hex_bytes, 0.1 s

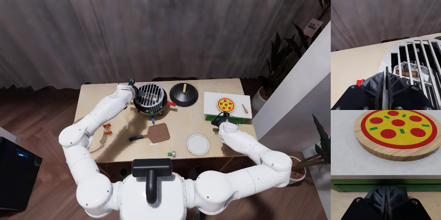R 354 1178 599, 8 71 70, 99 0 -11, 0. L -192 1047 736, 10 77 63, 99 0 -16, 4. Camera 1224, -1 87 50, 100 1 0

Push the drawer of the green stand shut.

800800800800800800FFF7E88128207F57F380AFFF
